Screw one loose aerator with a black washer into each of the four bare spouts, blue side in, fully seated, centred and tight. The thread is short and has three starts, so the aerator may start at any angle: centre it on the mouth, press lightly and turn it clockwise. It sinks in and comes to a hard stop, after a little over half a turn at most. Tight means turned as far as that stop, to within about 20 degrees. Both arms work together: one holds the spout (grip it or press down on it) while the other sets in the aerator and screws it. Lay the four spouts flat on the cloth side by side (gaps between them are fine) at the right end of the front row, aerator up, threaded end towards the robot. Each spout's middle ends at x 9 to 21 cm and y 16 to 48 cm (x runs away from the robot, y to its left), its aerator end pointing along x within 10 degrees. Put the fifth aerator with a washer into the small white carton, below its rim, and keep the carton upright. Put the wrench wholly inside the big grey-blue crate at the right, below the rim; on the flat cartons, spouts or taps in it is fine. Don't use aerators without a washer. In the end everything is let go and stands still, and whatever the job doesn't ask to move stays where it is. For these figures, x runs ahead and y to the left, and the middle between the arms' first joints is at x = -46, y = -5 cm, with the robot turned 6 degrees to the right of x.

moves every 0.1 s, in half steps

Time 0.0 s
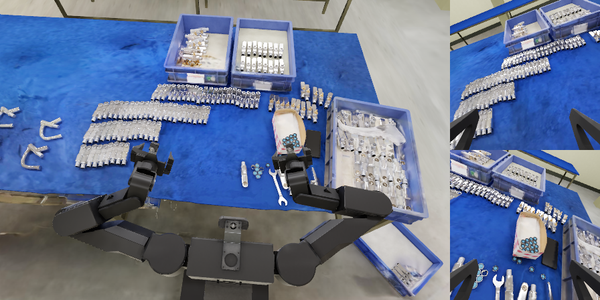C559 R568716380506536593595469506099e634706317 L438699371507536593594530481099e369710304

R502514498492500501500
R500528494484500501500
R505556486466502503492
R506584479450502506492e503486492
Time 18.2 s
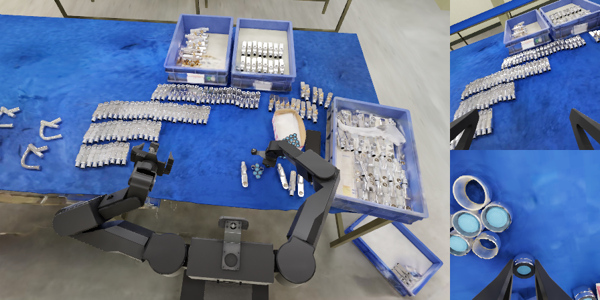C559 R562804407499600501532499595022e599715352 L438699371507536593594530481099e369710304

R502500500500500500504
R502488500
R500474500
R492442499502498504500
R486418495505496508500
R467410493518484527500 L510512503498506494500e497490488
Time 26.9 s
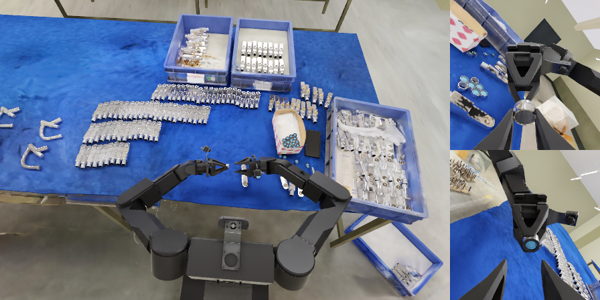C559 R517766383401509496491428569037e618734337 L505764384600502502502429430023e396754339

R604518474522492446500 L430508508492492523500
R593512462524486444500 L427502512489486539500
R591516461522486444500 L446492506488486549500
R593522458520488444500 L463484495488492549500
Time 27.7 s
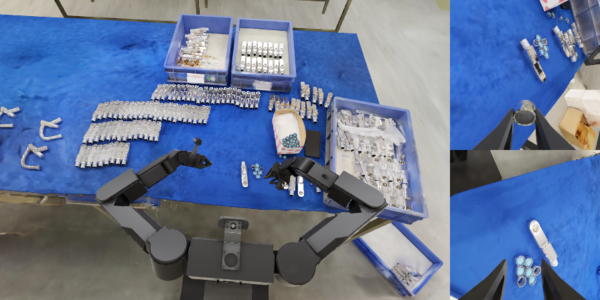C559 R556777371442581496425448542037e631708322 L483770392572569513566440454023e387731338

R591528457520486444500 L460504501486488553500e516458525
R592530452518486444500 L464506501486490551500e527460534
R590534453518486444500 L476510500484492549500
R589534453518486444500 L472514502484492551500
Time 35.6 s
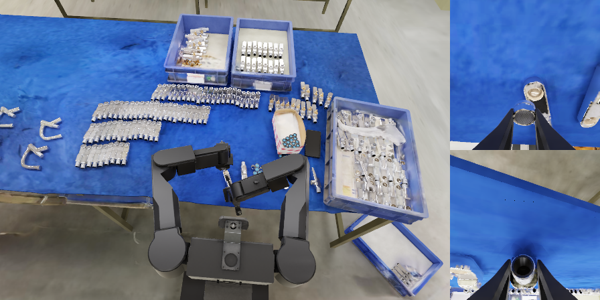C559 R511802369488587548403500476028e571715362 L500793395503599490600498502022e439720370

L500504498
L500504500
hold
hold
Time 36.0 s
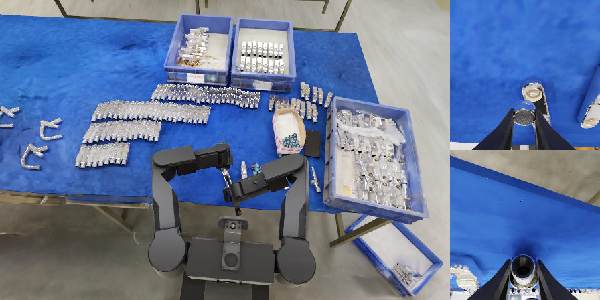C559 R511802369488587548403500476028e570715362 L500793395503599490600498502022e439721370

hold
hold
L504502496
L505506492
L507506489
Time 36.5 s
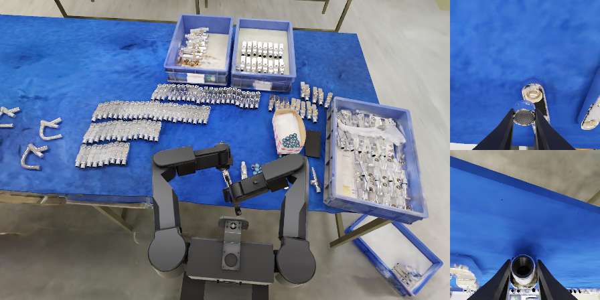C559 R511802369488587548403500476028e570715362 L500794394503599490600498503022e439722370

L511506487
L511506487
L511504487
L507502489
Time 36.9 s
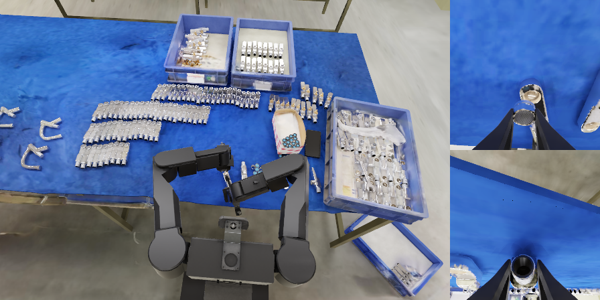C559 R511802369488587548403500476028e570715362 L501795394502599490600498504022e440723370

L505498492
L506498494
L506498494
L506498494
L506498494
L506498494
L504498494
L502498496
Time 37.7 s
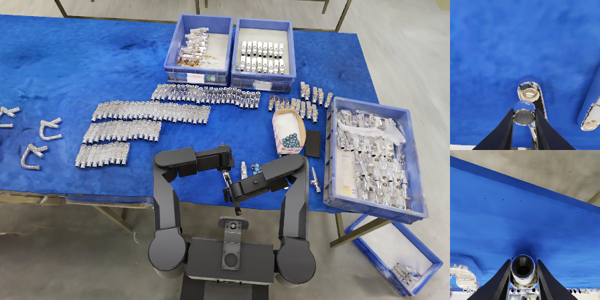C559 R511802369488587548403500476028e570715362 L502795393503599490600498503022e440723370

hold
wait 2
L508504499
L514508499
L512508499
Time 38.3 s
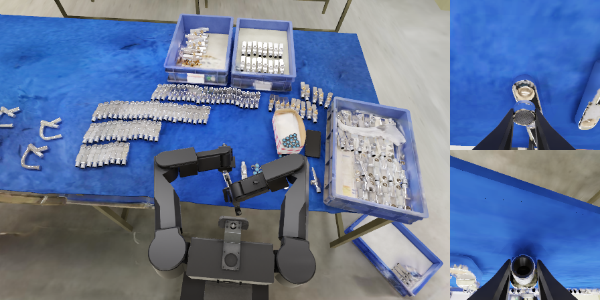C559 R511802369488587548403500476028e570715362 L504796392503599490600497501022e441724370

L504514502
L496516506
L495516508
L496516504
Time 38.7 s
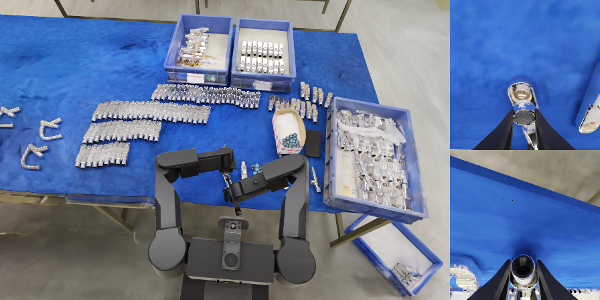C559 R511802369488587548403500476028e570715362 L504798392503599490600497501022e442725370

L496516504
L496518502
L496516500
L496514498
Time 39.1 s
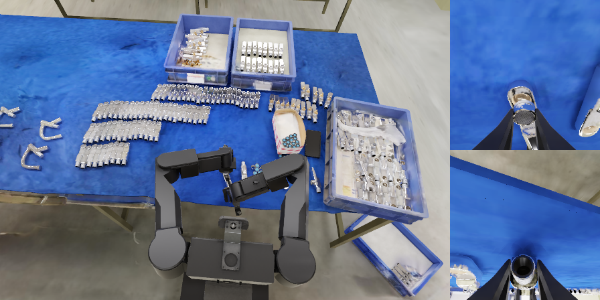C559 R511802369488587548403500476028e570715362 L505798393503600491600497502022e442726370

L498514498
L498514498
L498512496
L500510494
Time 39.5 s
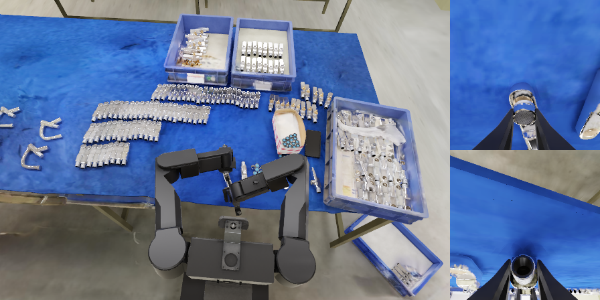C559 R511802369488587548403500476028e570715362 L504798393503600492600497502022e442726370

L500510494
L500510494
L500510494
L500510494
L502506494
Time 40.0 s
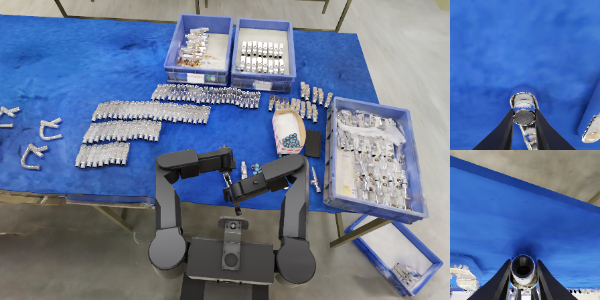C559 R511803369488587549403501476028e570715362 L504800393503600491600497503022e442727370

hold
hold
L500502498498506500506
L500502500498512500500
L500502500500520500500
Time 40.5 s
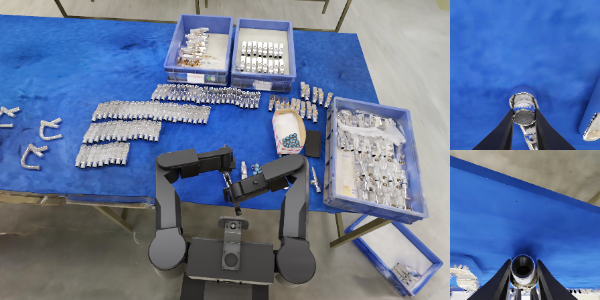C559 R511803369489587549403501476028e570715362 L504800393503599490600497498023e442726370

L498504500502526498500
L496504500502534498500
L496504496502540498500
L498506496504546496500
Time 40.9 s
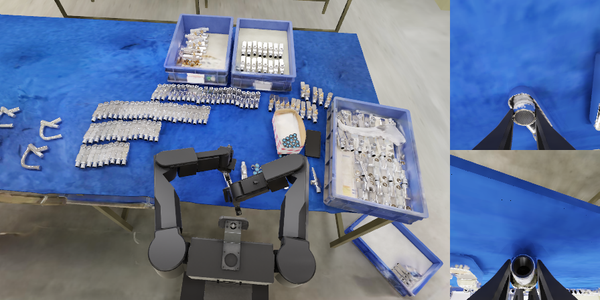C559 R511803369489587549403501476028e570715362 L504800394503599489596494473023e441722370

L496506494504552496500
L496506494502554496500
L496508494502552496500
L494506496502550496500
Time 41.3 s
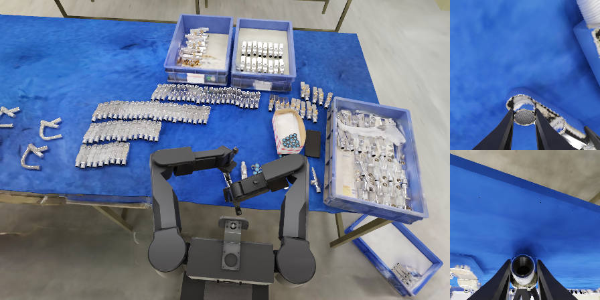C559 R511803369489587549403501476028e570715362 L504800394503600491578492438023e439719369

L496506496502552496500
L496504496500552496500
L496502496500552496500
L496502498502550496500
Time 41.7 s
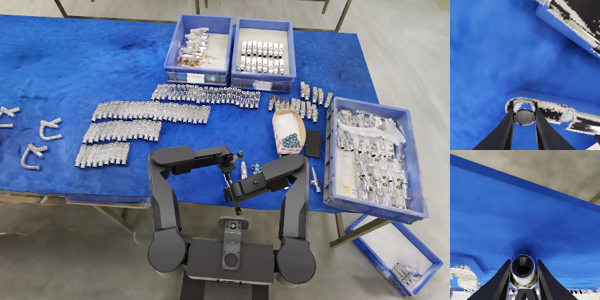C559 R511803369489587549403501476028e570715362 L504801394502600491548491413023e438718369

L496500498502550496500
L496500498500552496500
L498500500500552496500
L500500502502550496500
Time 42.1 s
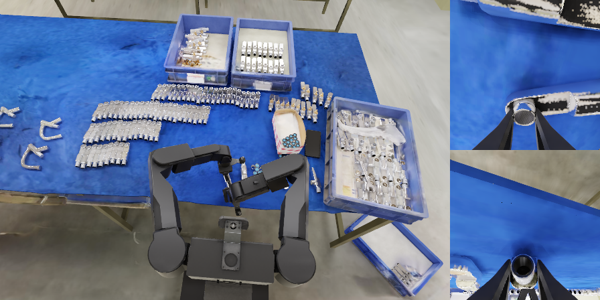C559 R511803369488587548403500476028e570715362 L503801393502599490511490401023e439717370

L502500502502552496500
L502500502502552494500
L504500502502550494500
L504500502502550494500
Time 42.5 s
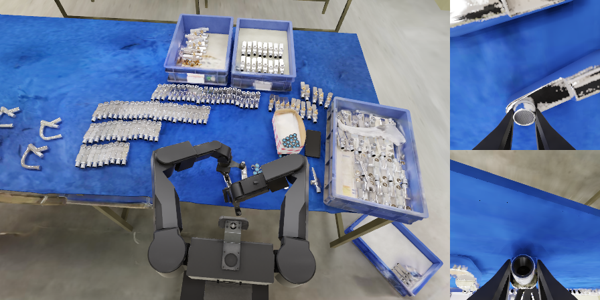C559 R510803369488587548403500475028e570715362 L503801394502600491472492404023e442716370

L504500502502550496500
L504498502500540496500
L506498502500532496500
L506498502500516496500
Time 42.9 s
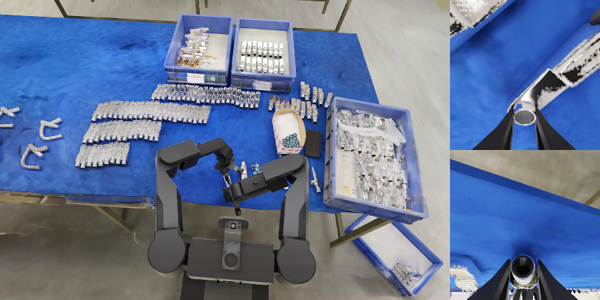C559 R510803369488587548403500475028e570715362 L503801394501600492446493416023e445717371

L506498500
L506498498
L506498498
L506498498
L506498498
L506498498
L506498498
L504500496
L504500496
hold
L498496500
L494494500
L494494502
L494496502
L494496502
L494494502
L498498502
L500500502
L500500502500500498514
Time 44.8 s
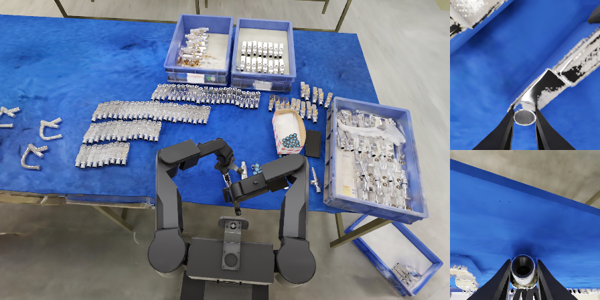C559 R510803369488587548403500476028e570715362 L503801394502600491445493417024e446717371

L500500500500500498514
L498500500500500500510
R498500494 L496500502
R500500494 L496500504
R500500494 L496500504
R500500494 L498500502500476504500
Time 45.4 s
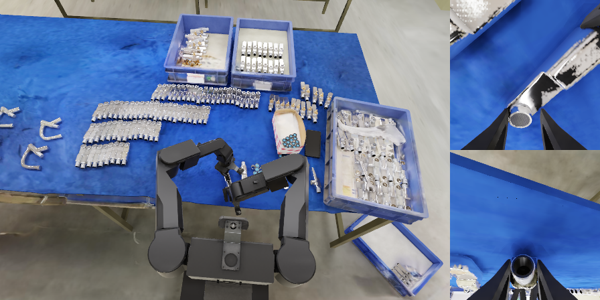C559 R511803370489587549403501476028e570715362 L505801394504599489449493414034e445717371

R498500494 L502500500500452506500
R498500494 L488500501503450512500
R498500494 L484498499501448510500
R500500494 L482498499500472506500
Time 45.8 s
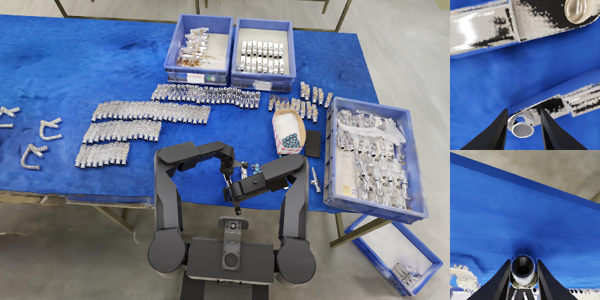C559 R511803370489587549403501476028e570715362 L507801393504599490483491402035e445716370

R500500494 L480498500
R500500496 L480498502
R498500496 L480498502
R498498496 L480498502
R498498496 L480498504
R500500496 L480498504
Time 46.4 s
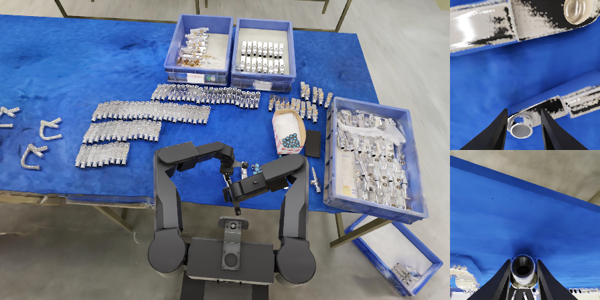C559 R510803369488587549403500476028e570715362 L507801393505599490484491402036e444716370

L482498503
L482498503
L482498505
L482498505
L484498505
L484498505
L484498505
L484498505
L482498505
L485498507
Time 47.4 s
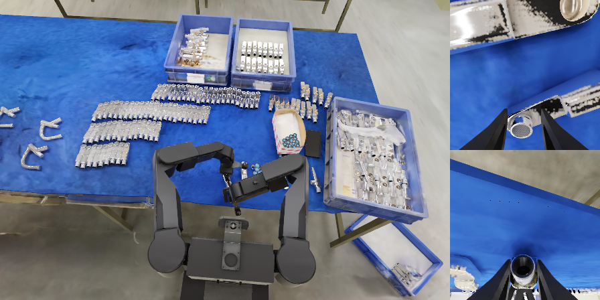C559 R510803369488587548403500475028e570715362 L506801392504599490483490402036e444716370

L487498509
L489498509
L489498509
L489498509
L489498509
L489498509
L491498509
L491498507
L491500507
L493500507
L493500507
L493500507
L493500507
L493500507
L493500507
L493500507
L494500504
L496500502
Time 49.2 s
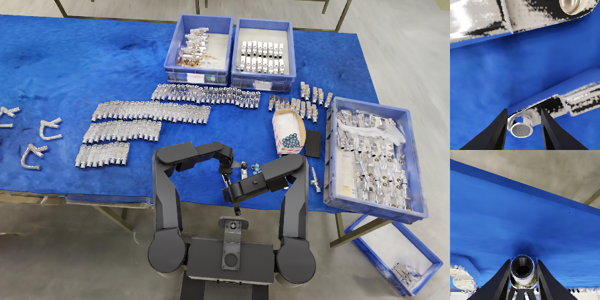C559 R510802369487587548403500475028e570715362 L505801392503599490482490402036e443716370

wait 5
L494498504
L489496507
L485498507
L487500507
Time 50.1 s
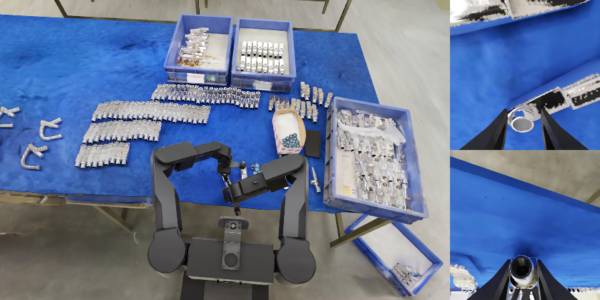C559 R510802369487586549403500475028e570715362 L502801393502599490483491402036e442715370

L494500504
L506498504
L508498501
L510498501
